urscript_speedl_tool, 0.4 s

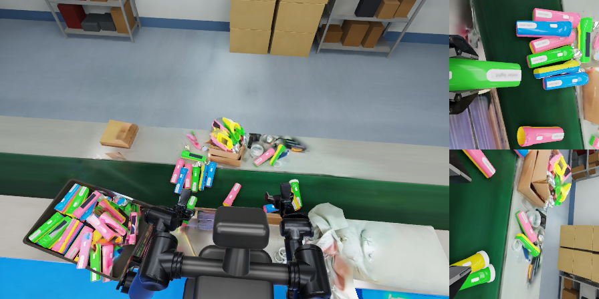R 302 1217 565, -6 58 81, 100 -2 8, 107. L -171 1279 482, 14 87 47, 96 0 -29, 43. Camera 1388, 1 82 57, 100 -2 0

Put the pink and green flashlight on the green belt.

speedl(in_tool([0.000, 0.000, 0.000, 0.00, 0.00, 0.00]), a=5) # right
rq_move(0) # right
speedl(in_tool([0.089, 0.058, 0.050, -0.06, 0.00, 0.09]), a=5) # left
rq_move(255) # left
